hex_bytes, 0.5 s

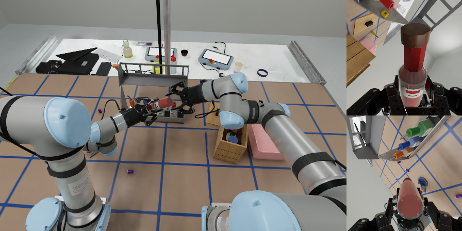R -4 598 560, -79 57 23, 35 73 -59, 64. L -62 639 577, 82 6 57, -36 -73 58, 46. Camera 949, 1 78 63, 100 -1 0

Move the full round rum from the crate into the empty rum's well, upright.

7FB7DC6D371F8797F547B8857777FF8C77EBAE3EF2
